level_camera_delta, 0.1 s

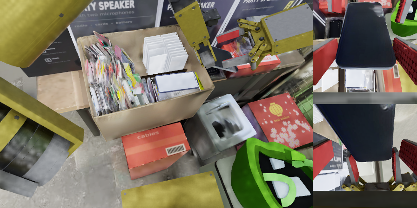R 206 363 335, -85 53 -3, -1 -7 -100, 81. L 163 360 326, 53 84 12, 23 0 -97, 70. Camera 749, 10 90 43, 99 -11 0

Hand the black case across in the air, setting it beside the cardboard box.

R522460506500501500501 L500500500500500500493
